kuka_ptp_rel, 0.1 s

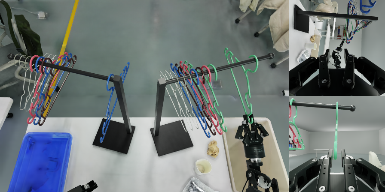R joints 18 -33 74 49 66 40 -30, 507 -445 408, 93 12 35, 13 -99 0, 22. L joints 29 51 -71 -108 -123 32 37, 239 191 336, 58 -82 -5, 9 1 100, 39. Camera 159 -25 1223, 48 2 -88, 2 -100 -1

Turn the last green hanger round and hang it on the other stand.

R: PTP_REL {A1 -0.03, A2 -0.02, A3 0.00, A4 0.10, A5 0.00, A6 -0.05, A7 0.07}
R: GRIP(21.7)
L: GRIP(39.9)
